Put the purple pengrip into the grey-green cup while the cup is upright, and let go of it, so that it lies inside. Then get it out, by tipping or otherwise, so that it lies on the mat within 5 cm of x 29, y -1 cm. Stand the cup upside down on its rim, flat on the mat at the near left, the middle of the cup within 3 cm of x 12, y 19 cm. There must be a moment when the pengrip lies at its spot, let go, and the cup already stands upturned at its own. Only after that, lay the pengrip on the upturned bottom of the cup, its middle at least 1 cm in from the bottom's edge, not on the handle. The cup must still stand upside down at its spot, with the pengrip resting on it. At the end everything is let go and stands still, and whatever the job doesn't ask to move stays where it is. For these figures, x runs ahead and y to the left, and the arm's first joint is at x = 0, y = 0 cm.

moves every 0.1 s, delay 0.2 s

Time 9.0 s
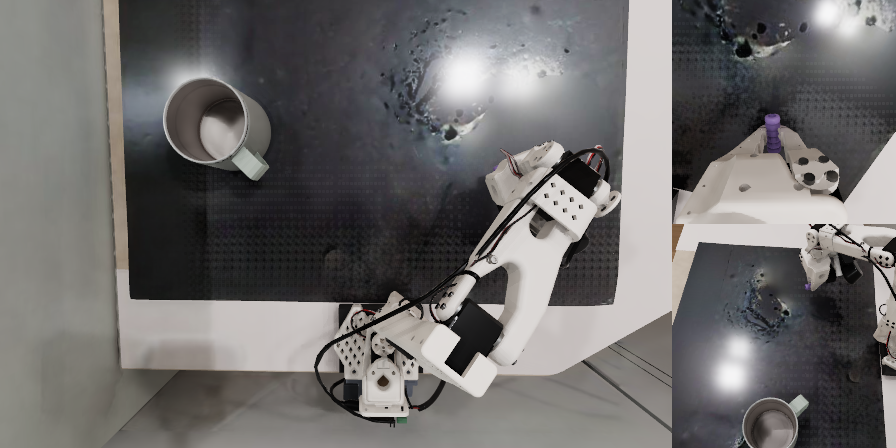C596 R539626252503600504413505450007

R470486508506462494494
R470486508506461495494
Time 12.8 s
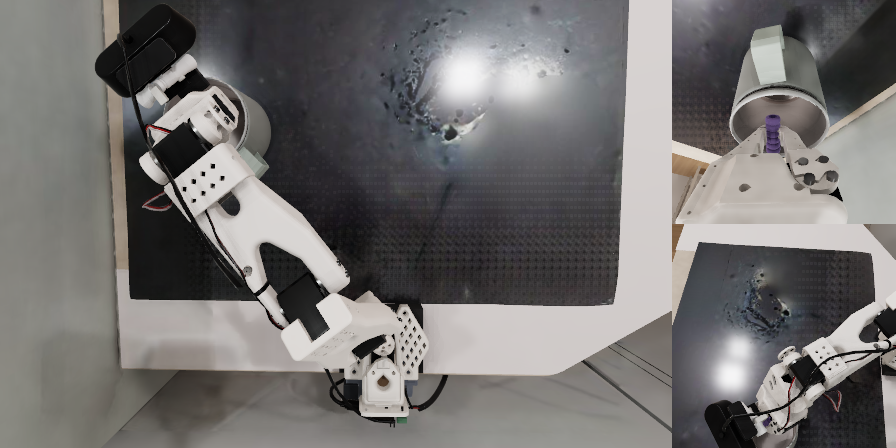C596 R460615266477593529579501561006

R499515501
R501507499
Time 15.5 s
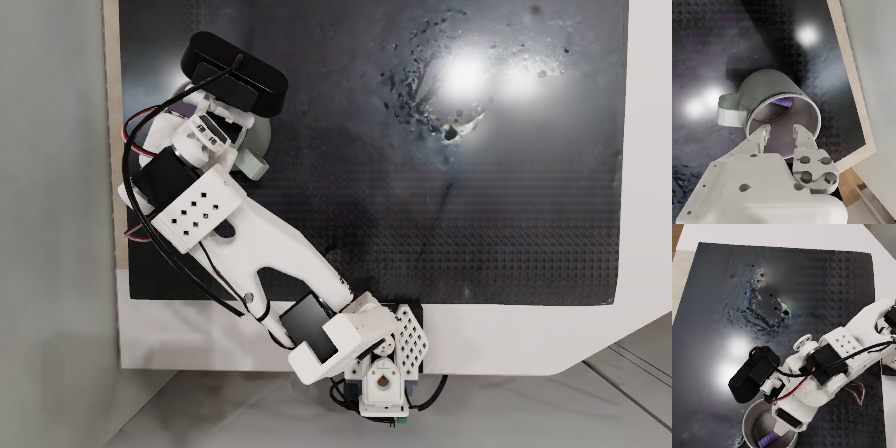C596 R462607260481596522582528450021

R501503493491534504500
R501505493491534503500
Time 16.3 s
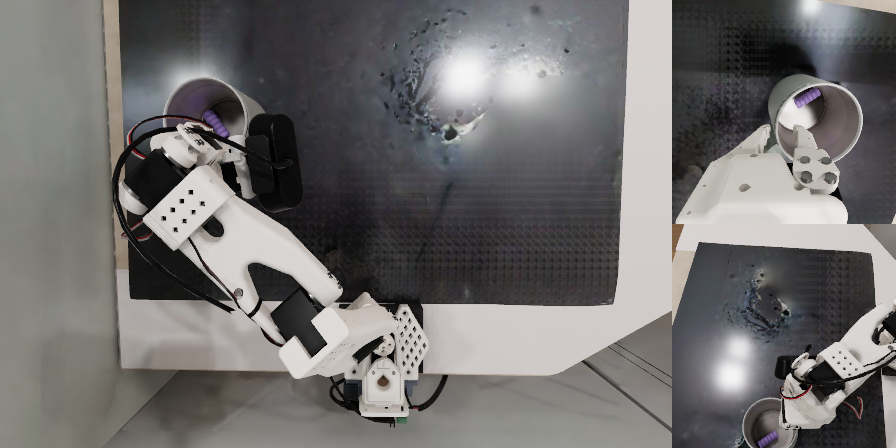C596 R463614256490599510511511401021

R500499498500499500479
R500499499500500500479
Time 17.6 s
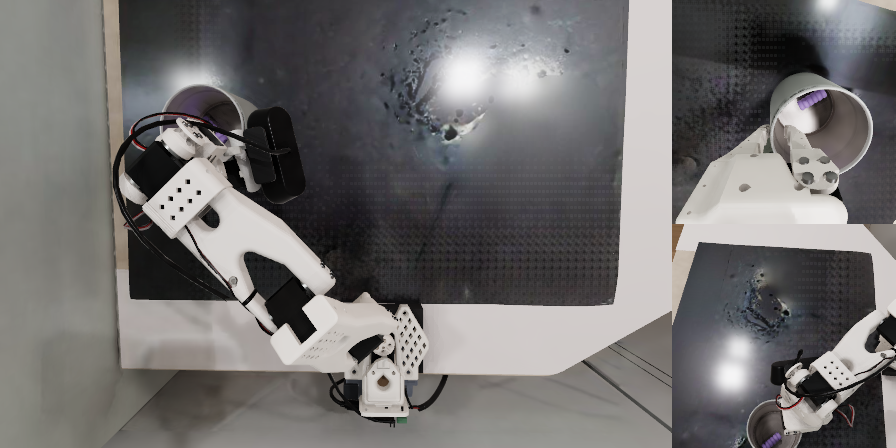C596 R463617255495600505536507407013

R512501511501467498490
R511500513503467499490
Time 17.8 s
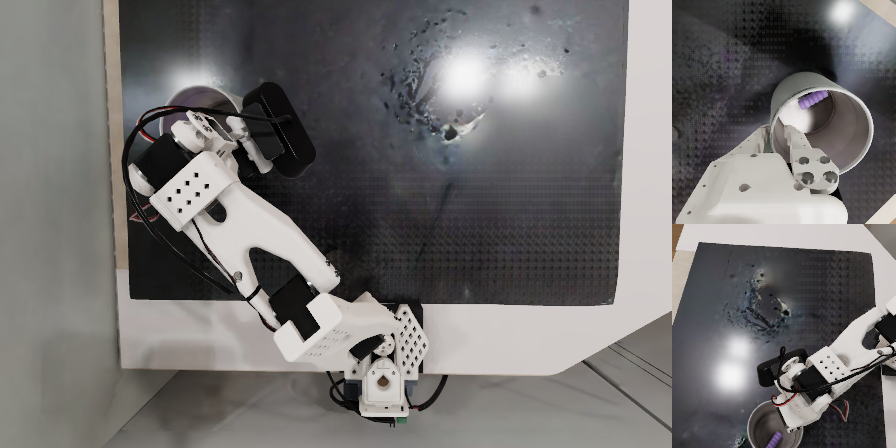C596 R465617256496600504553506416013

R509500515505467500490
R508500515506467500490
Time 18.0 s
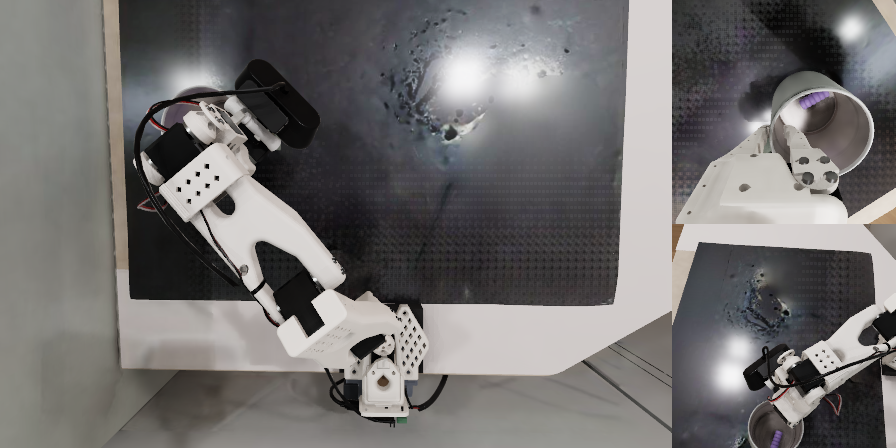C596 R467617258497600504574505433013

R506500511504483501490
R503500507503499501490
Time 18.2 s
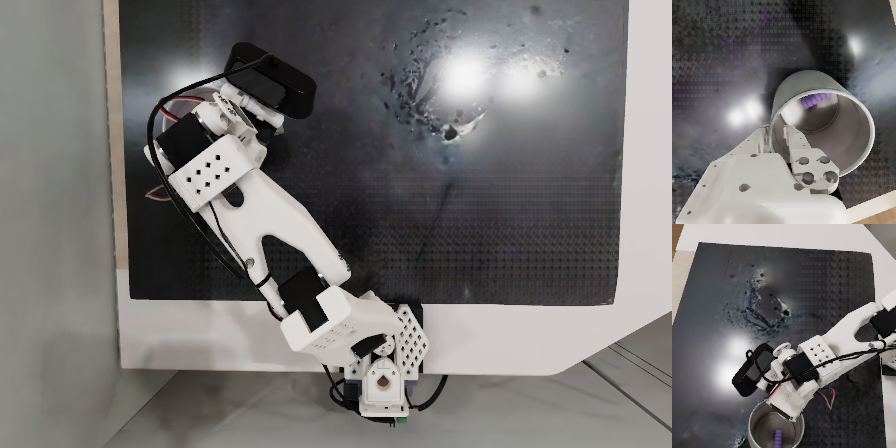C596 R469617260496600505593505463012

R502500506502502501514
R502499506502502501509
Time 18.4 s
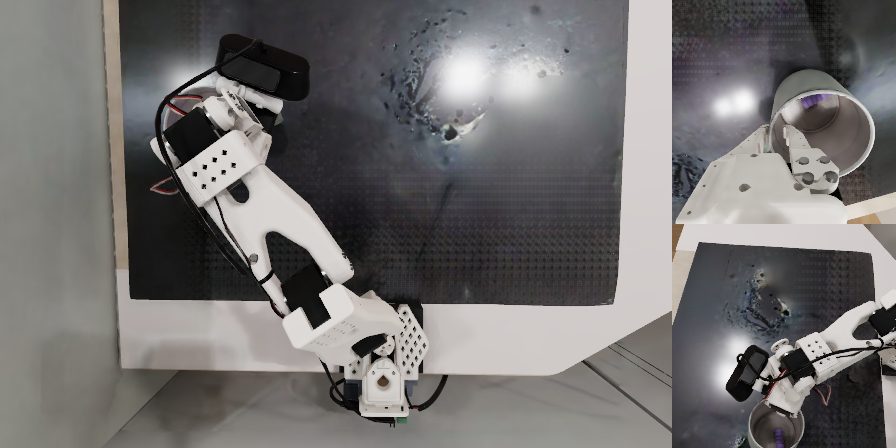C596 R469617260496600506594506466012

R502500505501502501506
R502500504
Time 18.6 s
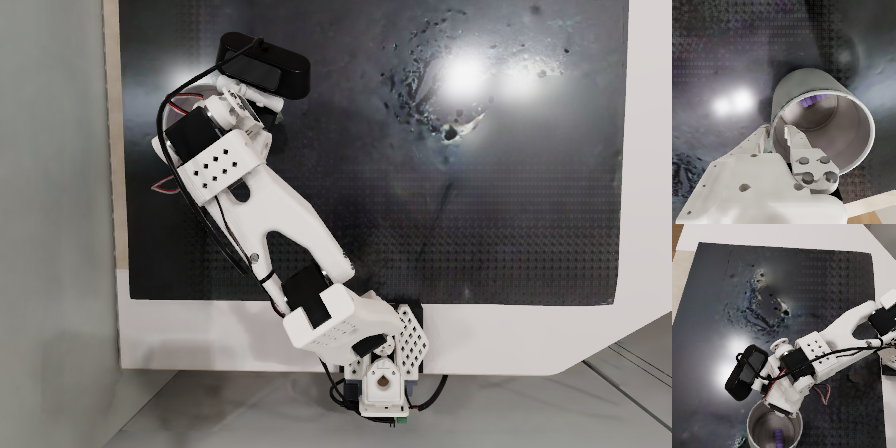C596 R470617261495600507594507465017

hold
hold
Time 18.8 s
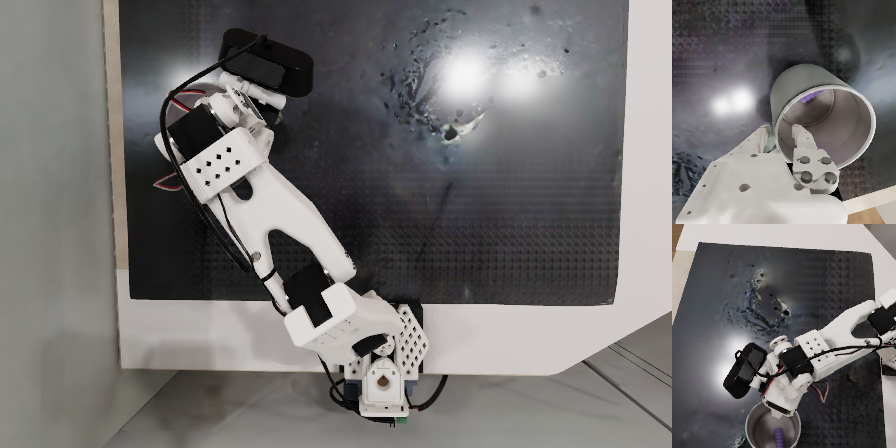C596 R470617261495600507593507464021

hold
hold
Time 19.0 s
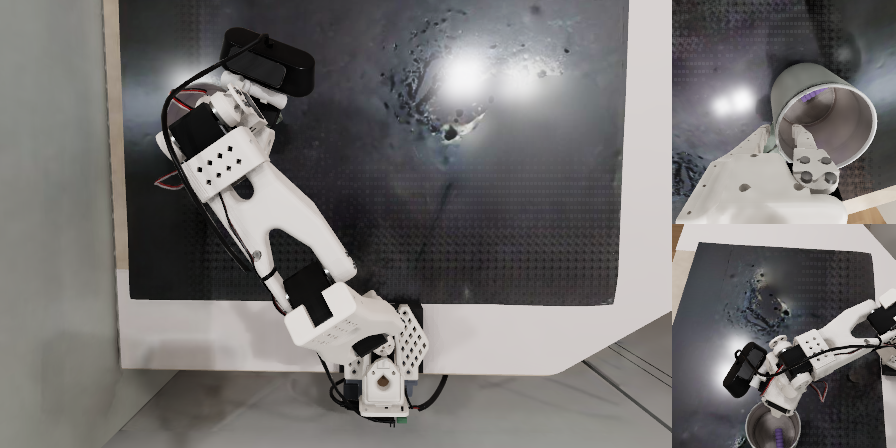C596 R470617262495600507593507464021

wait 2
R500483501506506505500
R501467501511512510500
R504473501513523514500
R507490501509532516500
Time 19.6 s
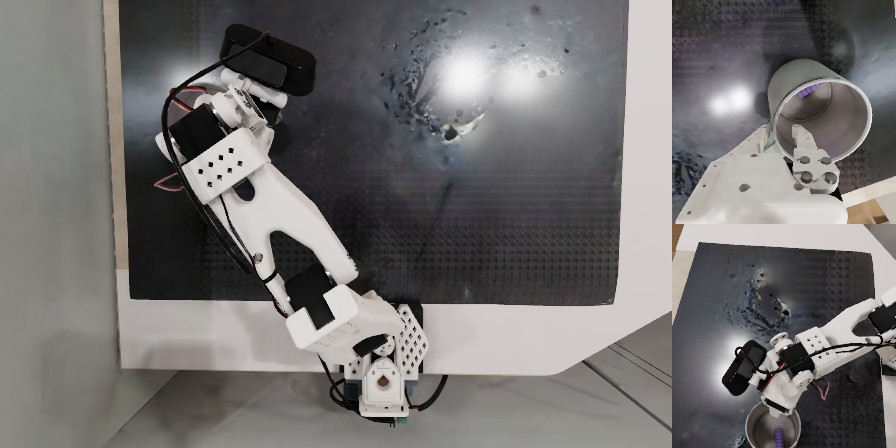C596 R470611263490598515589516458021

R509497499506534517500
R508495499506533519500
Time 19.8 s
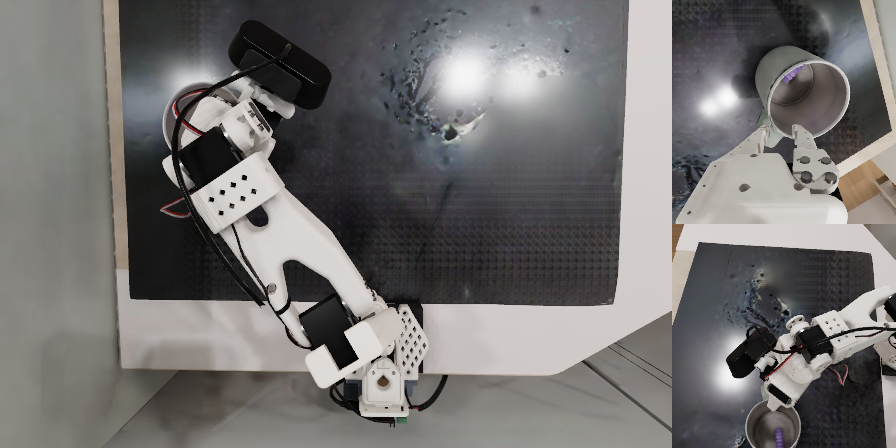C596 R471610263485596523579526444021

R508496499505532520500
R508496500505532521500
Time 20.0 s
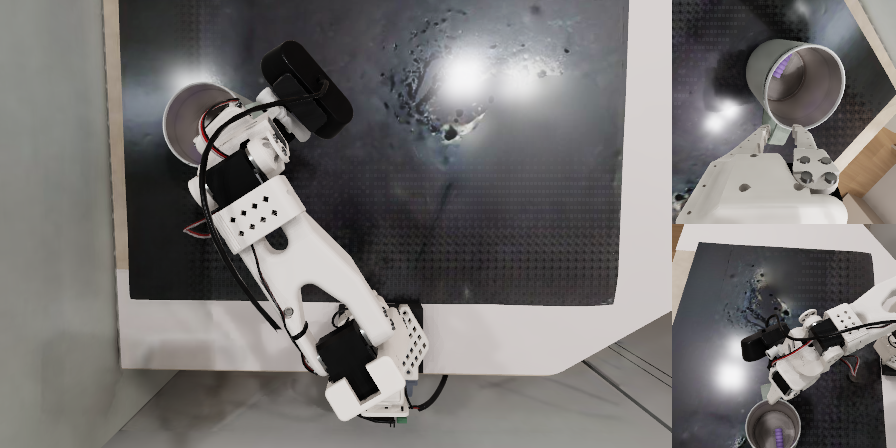C596 R472609263480592532557538427021

R509497500504531523500
R509497500504530524500
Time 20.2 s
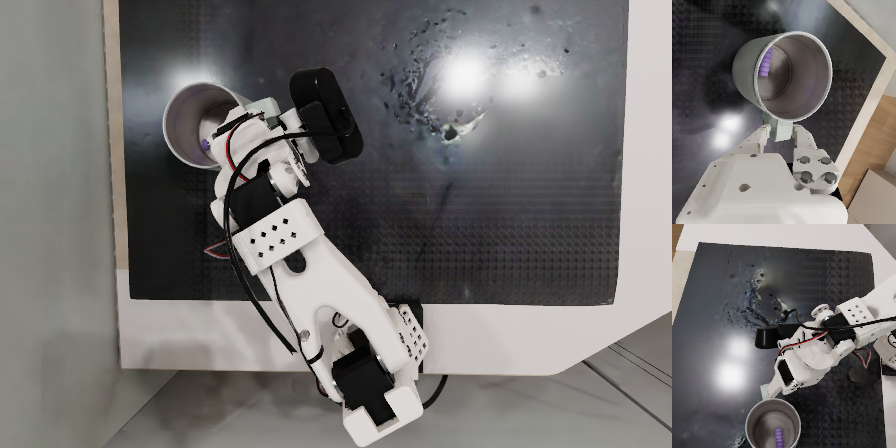C596 R474609264475588541531547418021

R508499499503529525500
R508500499502528527500
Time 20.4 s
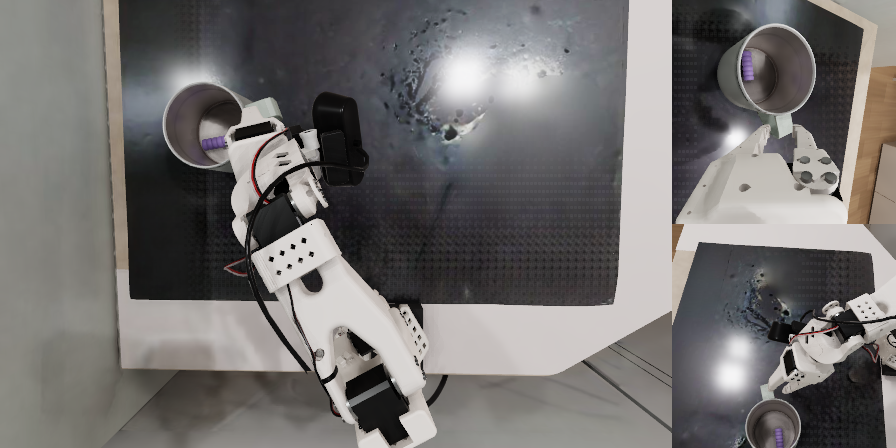C596 R475609264471582550503553415021

R509503499501527528500
R508506500501526529500
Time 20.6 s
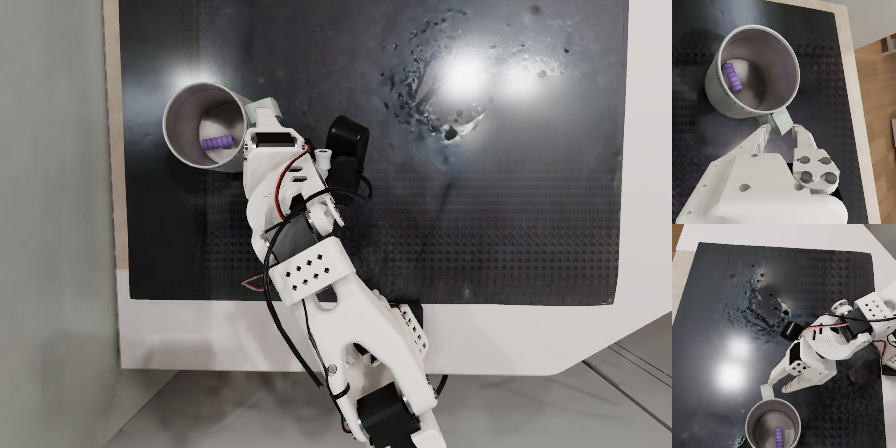C596 R477609264467575558474552419021

R508514498500524529500
R509519497500522530500
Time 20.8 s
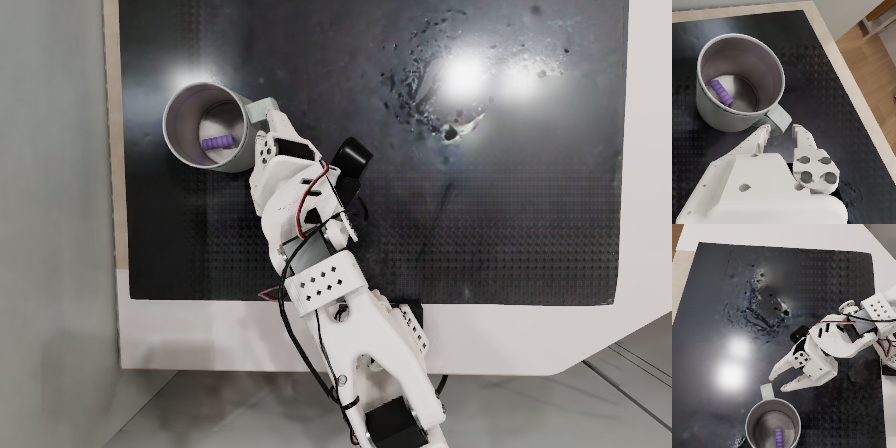C596 R479610265464565568441541430021

R510521497499521531500
R509522498498520532500
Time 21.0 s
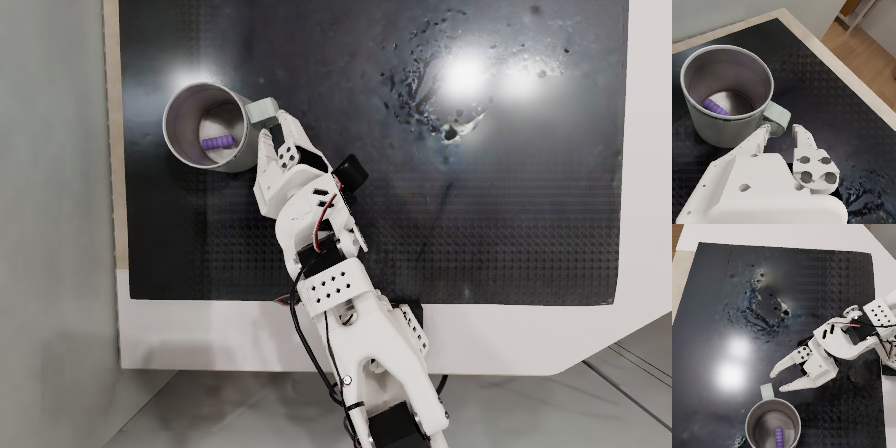C596 R480612265463557573426530439021

R506518496496510517500
R504512495495502501500
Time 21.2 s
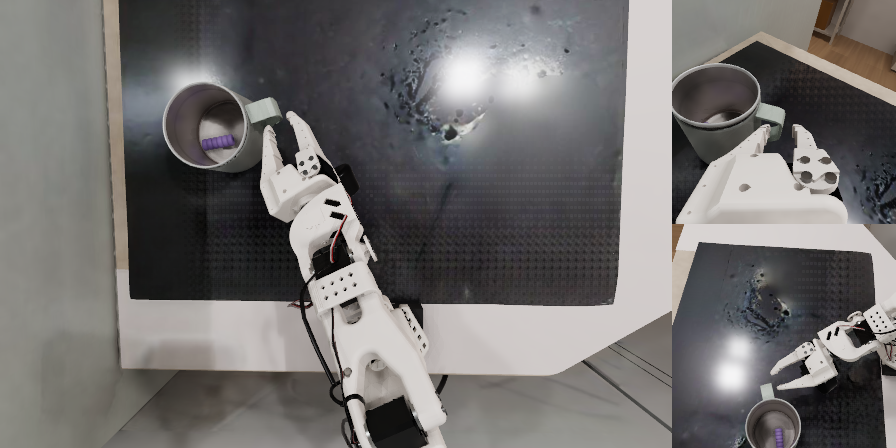C596 R481614265461543581412510453021

R502504497
R501503498
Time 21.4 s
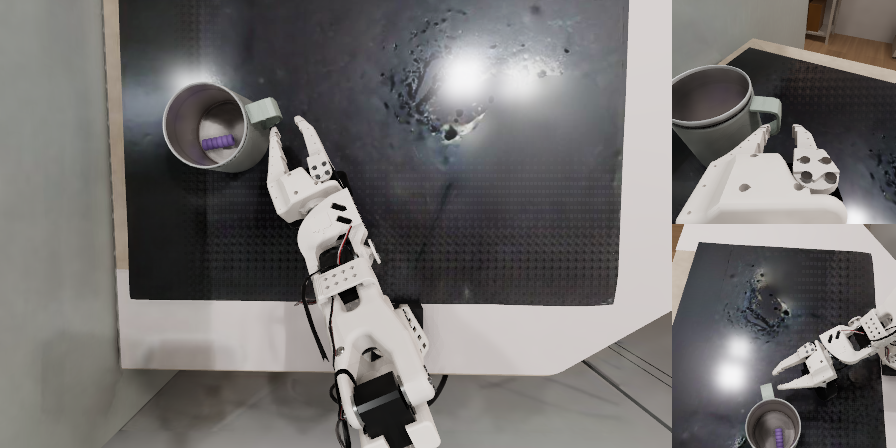C596 R482617265461542582410501457021

R501503498
R501502498
R500502498
hold
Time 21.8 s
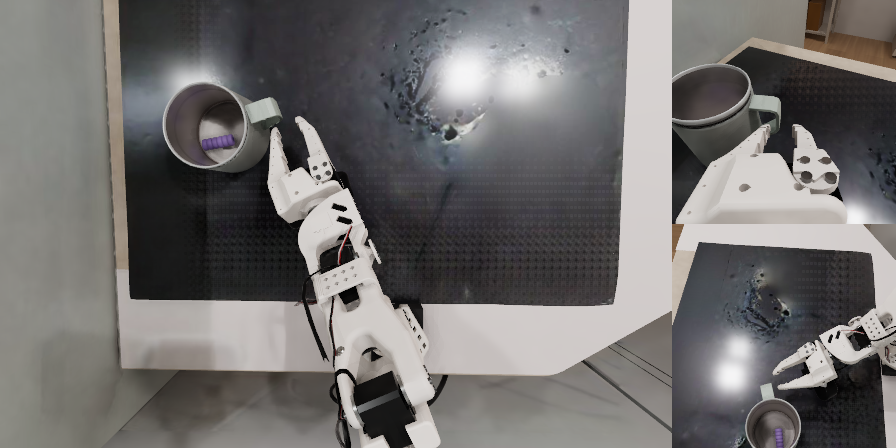C596 R482617265462542582410501457021

hold
R496502507
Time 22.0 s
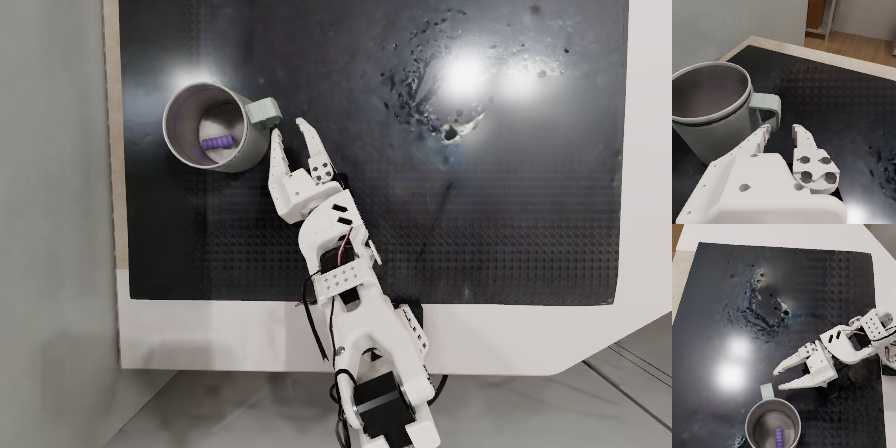C596 R482618265462542582410501457021

R492504514501500501500
R490505517
R490505517501499501500
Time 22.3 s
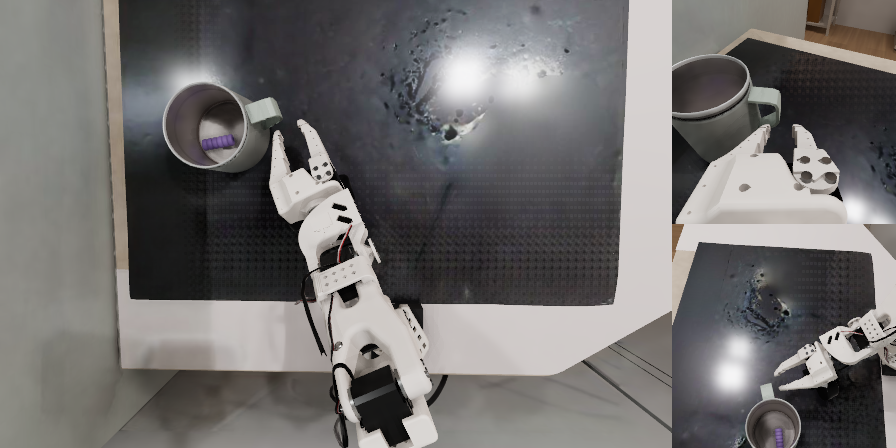C596 R482619265462545581410501457021

R493503510
R497501504
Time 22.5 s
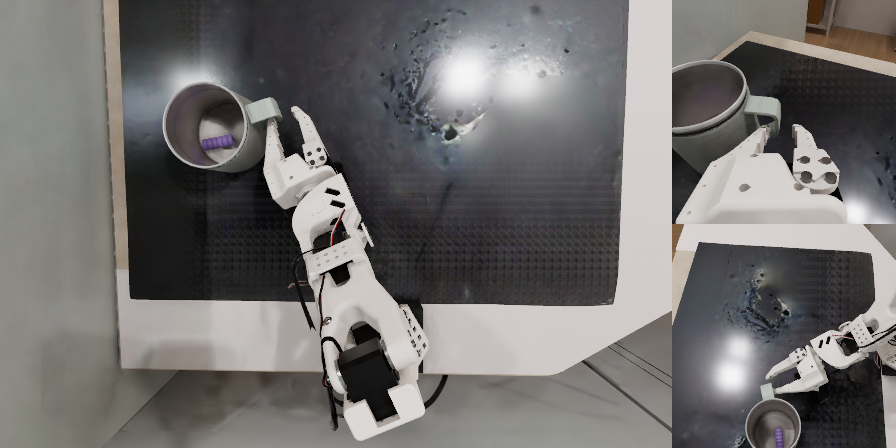C596 R480620269462544581410501457021

R498499502501500500480
R498497502502499501480
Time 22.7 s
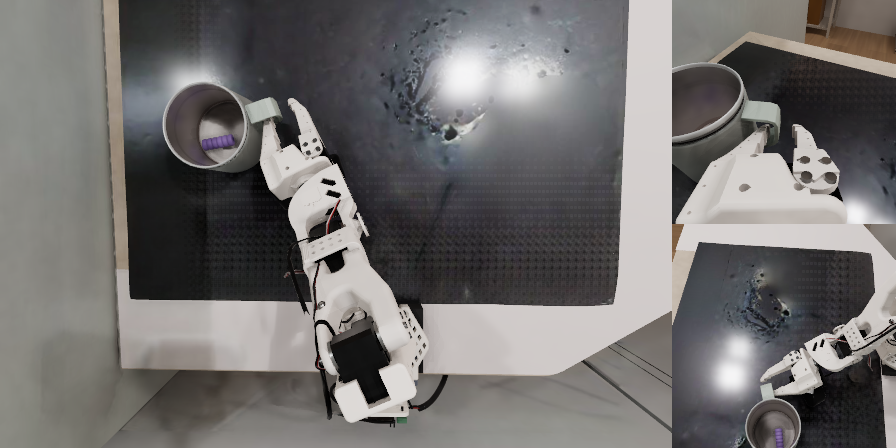C596 R480621270462545581410501457021

R498498501501500501490
R498498501501499500494
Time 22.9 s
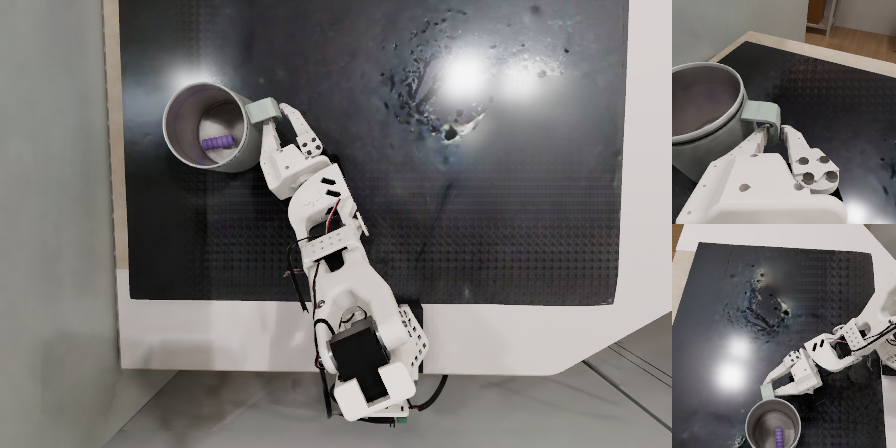C596 R480621271463544581409500458007

R499498501501499500494
R499498501501500500494
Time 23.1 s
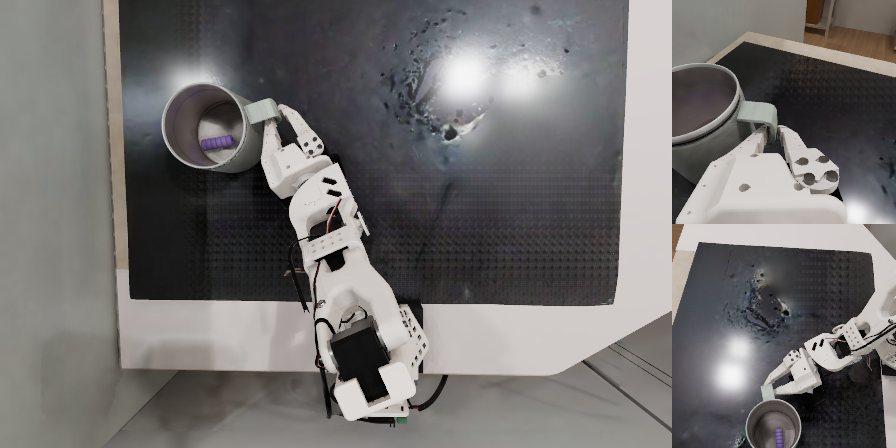C596 R480621271463544581409500458007

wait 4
R502473503506497493494
R504448505510494486494
R507444509518492478494
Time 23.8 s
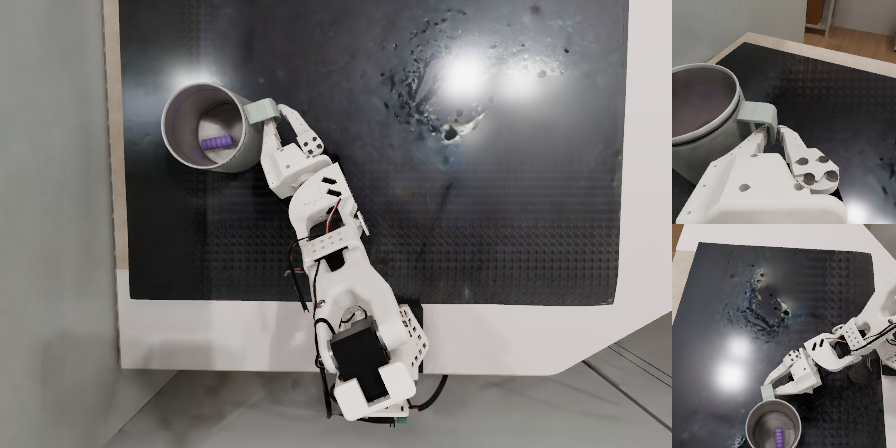C596 R480620271463545581410502457007

R508448513526489473500
R512454516527491471500
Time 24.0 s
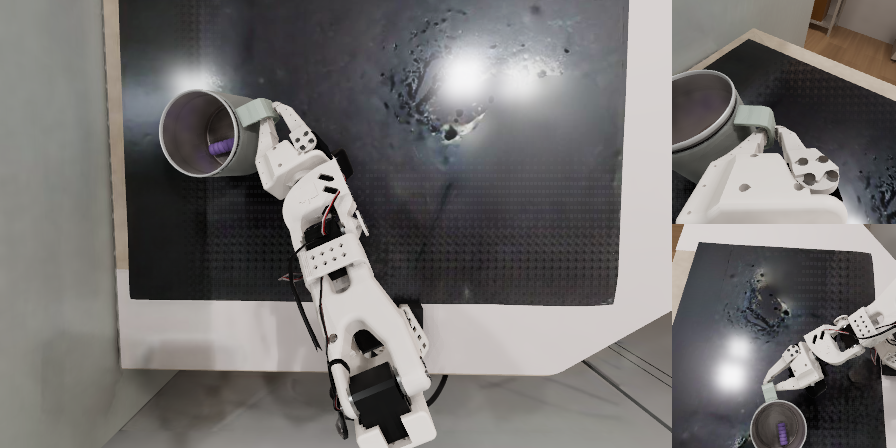C596 R480612271464550579418524448005

R512458516526492470500
R513468515525493469496
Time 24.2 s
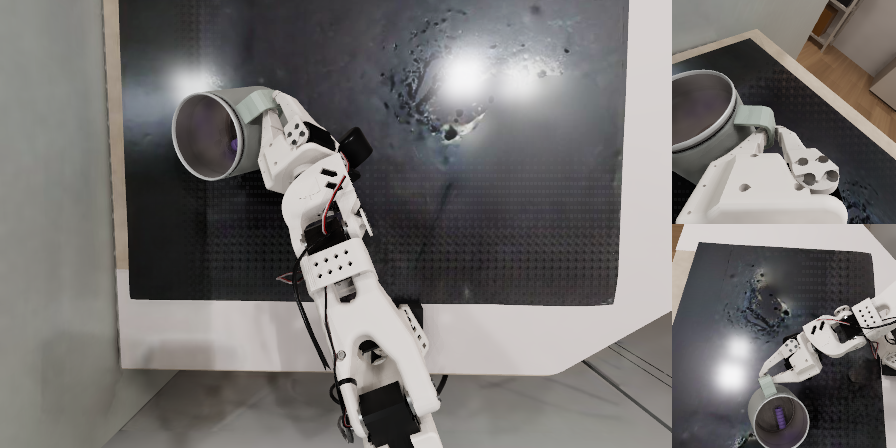C596 R482606274467545583433551446005

R513475514524494468496
R514485513523494467497
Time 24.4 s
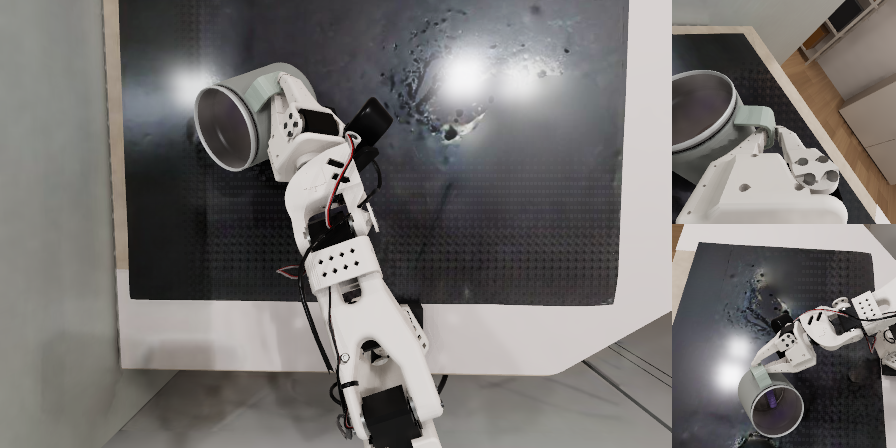C596 R484602276470542585448568448005

R514492513523495467497
R515500512521497466497
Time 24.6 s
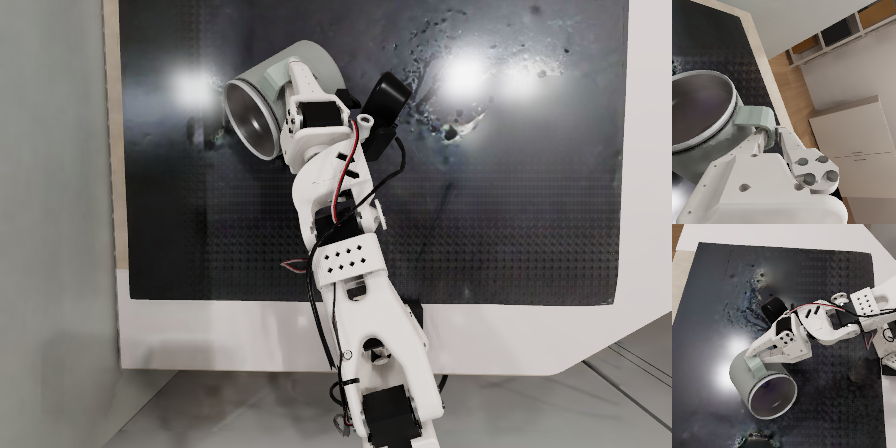C596 R486600278473537589471585456005

R516509510518498464497
R516508507518499464497
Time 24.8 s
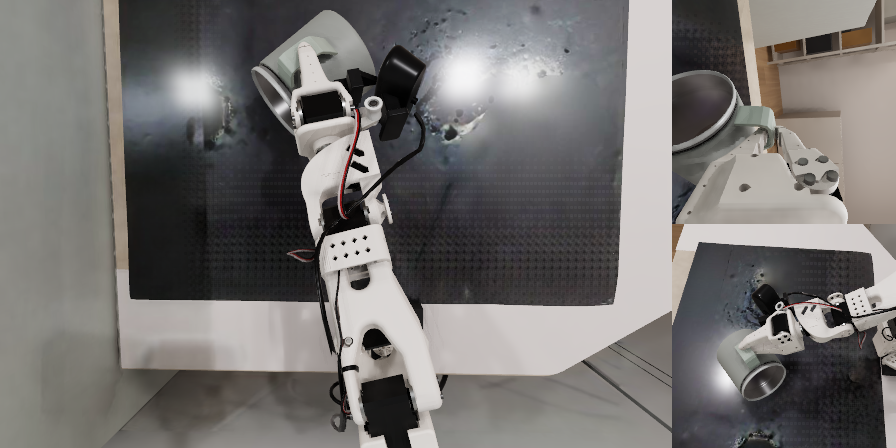C596 R489600281477528593504596472004

R516504505518500464497
R510505503518499463497
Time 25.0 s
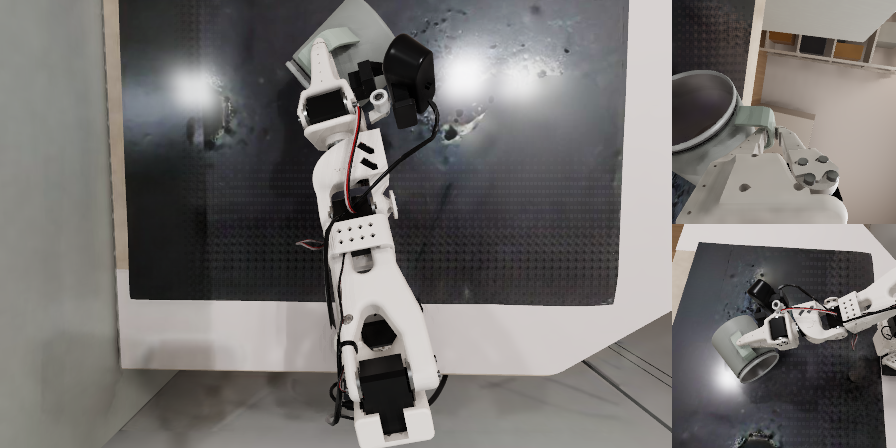C596 R492603282481525595525595480004

R505509501518498463497
R491515498518494464497
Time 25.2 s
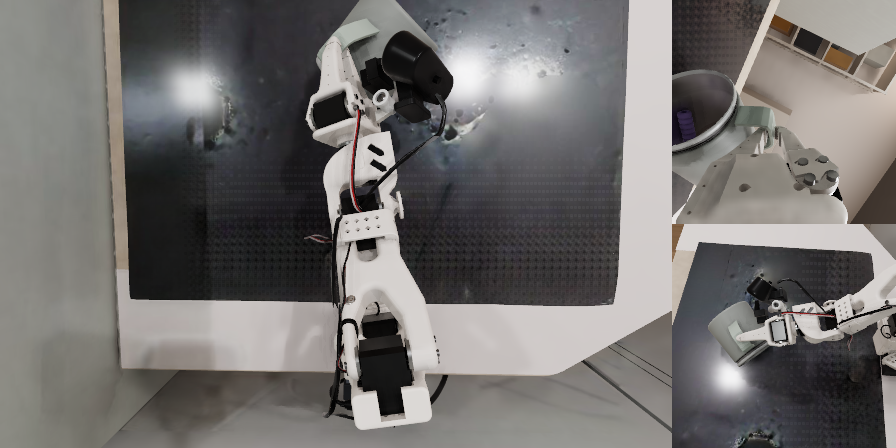C596 R494604283484519597550586492004

R480520496518491464497
R482527496516493465497
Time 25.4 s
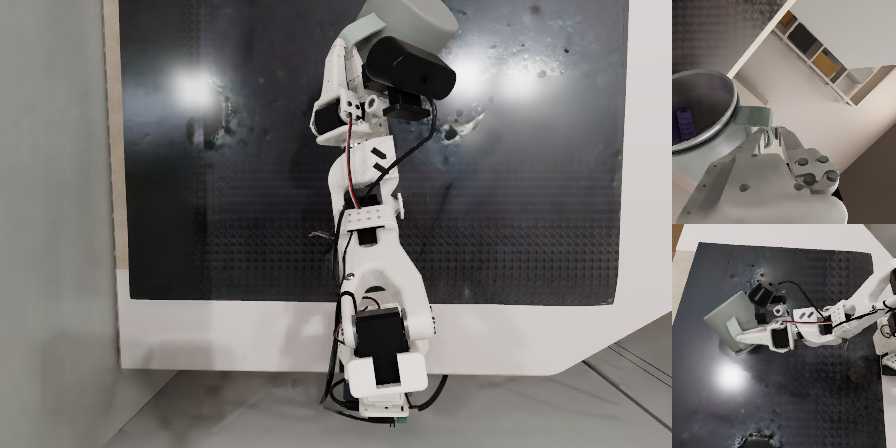C596 R495607283485511598572569503004

R484531497516495466497
R491530498513498472497
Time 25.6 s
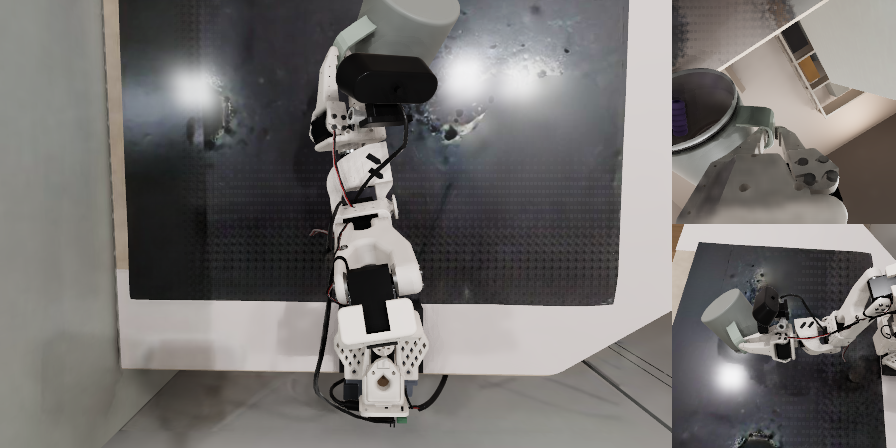C596 R491612282481504598588546515004

R494528498509499479497
R497524498502500489497
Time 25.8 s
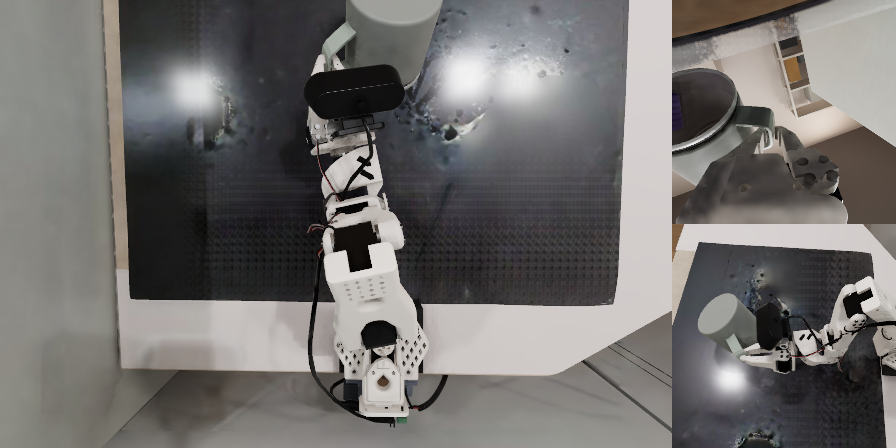C596 R488619282477496597596516523004

R499521498497500496497
R500515497496500496514
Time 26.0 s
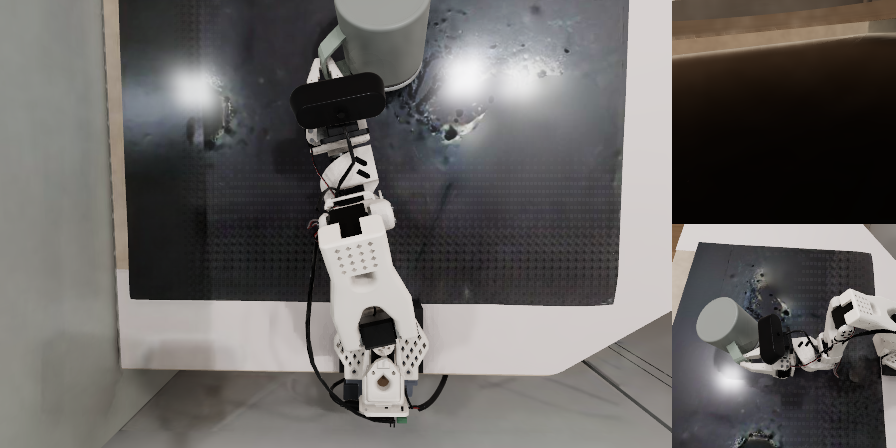C596 R487621283476493597597508524004

R501513495495500494513
R503511492494500491510
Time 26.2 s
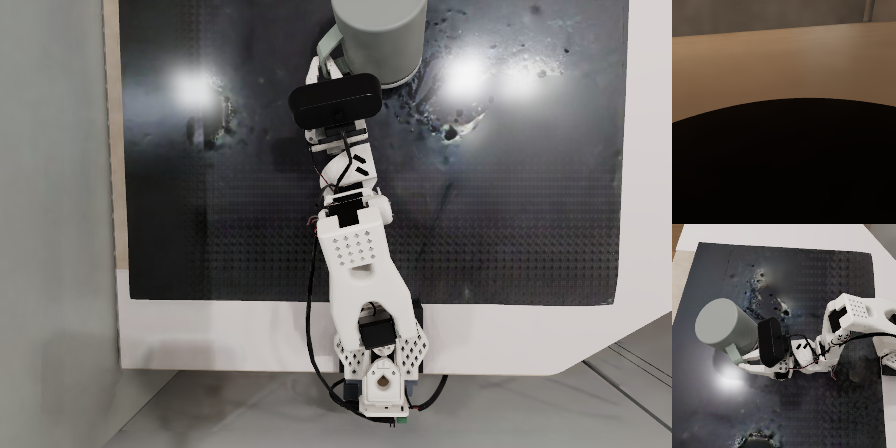C596 R487623283476491597597506525005

R503507490494500489500
R502505493495500493500
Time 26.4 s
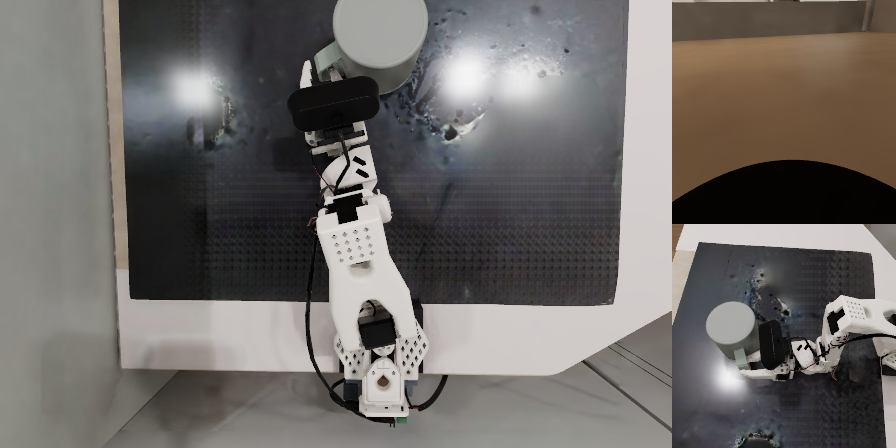C596 R487625282476494597597502524015

R501501498
R501502499
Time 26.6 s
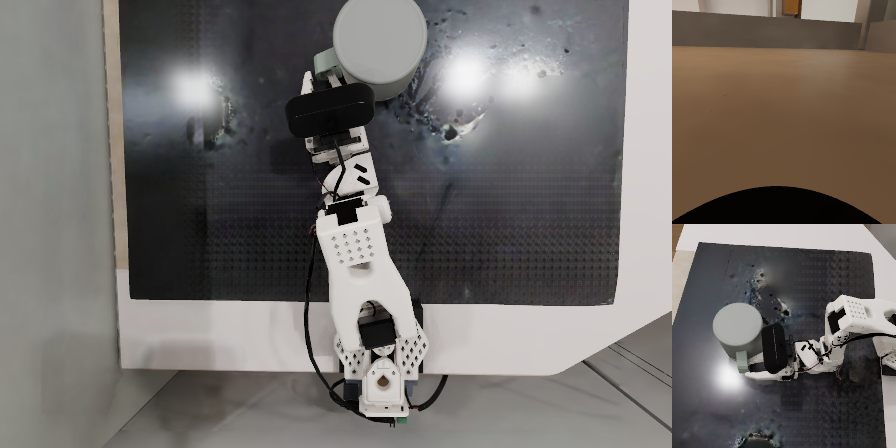C596 R487626280476499597597496524016

R501502499
R501502498
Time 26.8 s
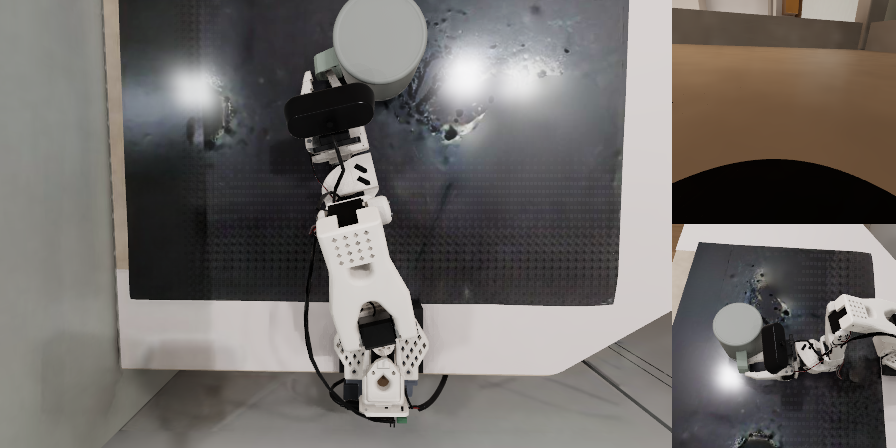C596 R488626280476499597597496524016

R501502499
hold
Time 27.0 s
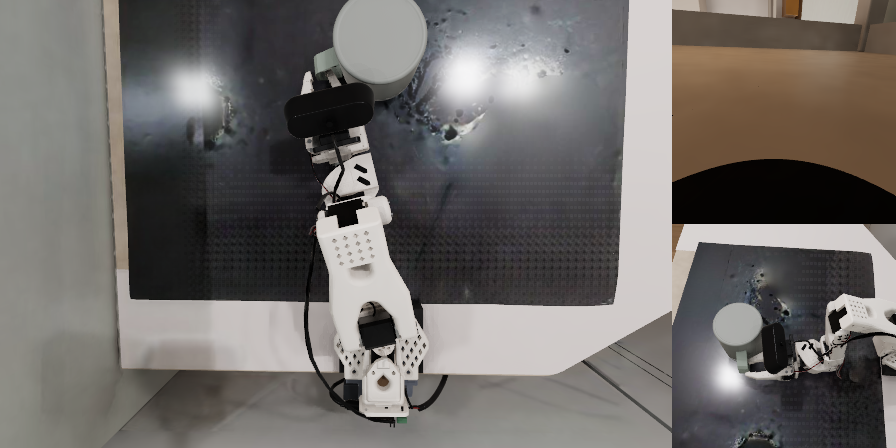C596 R488626280476501597597496524016

hold
hold
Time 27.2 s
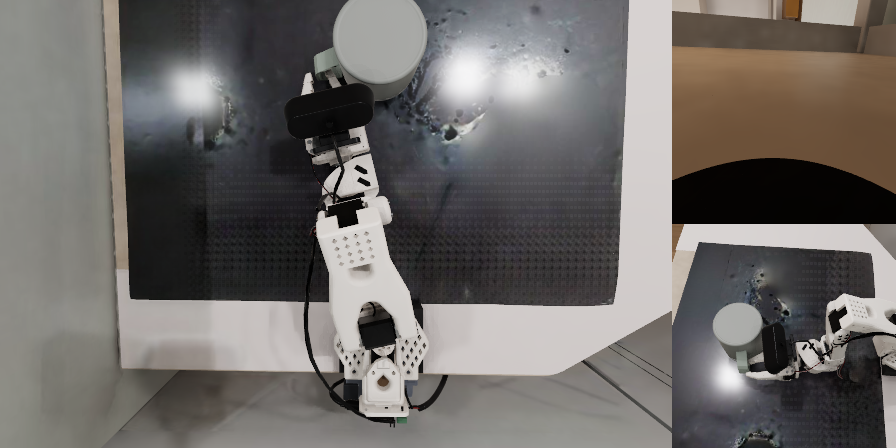C596 R488627280476501597597495525016

hold
R498502506501500501500
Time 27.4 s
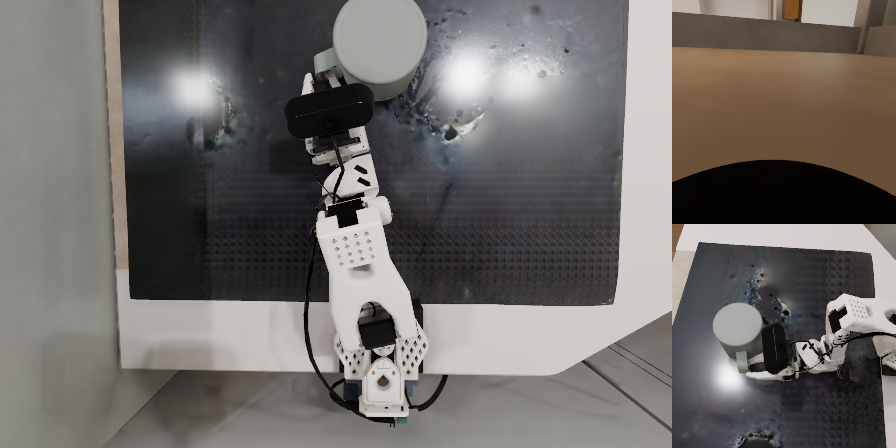C596 R488627280476501597597495525016

R496503513501500503500
R497502509501500502484
R500503502500500500484
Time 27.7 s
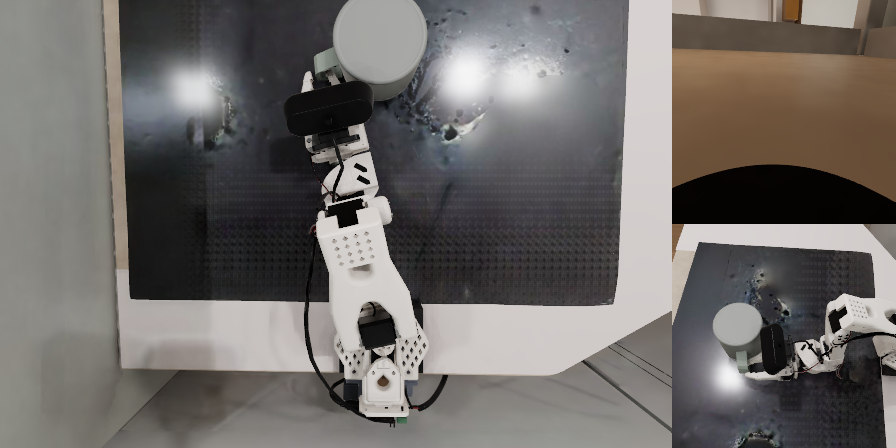C596 R487626282476501597597495524016

R501503500499500501493
R500503500499500501494
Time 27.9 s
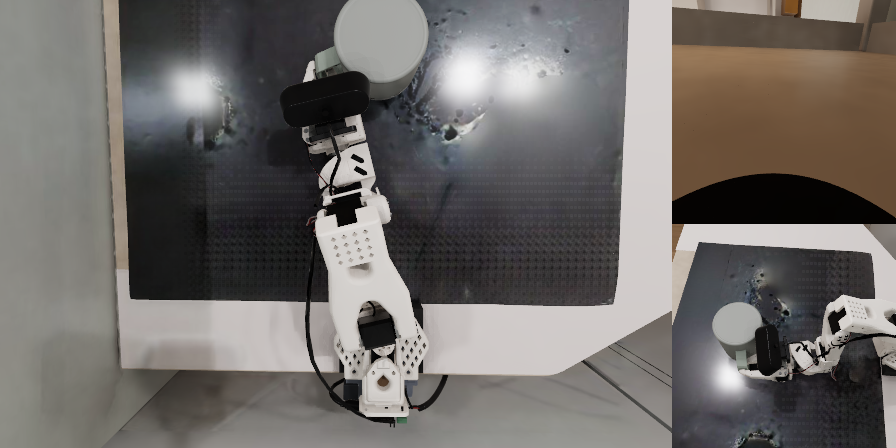C596 R486626283475499597597496525008

R500503500499500500494
R500502500
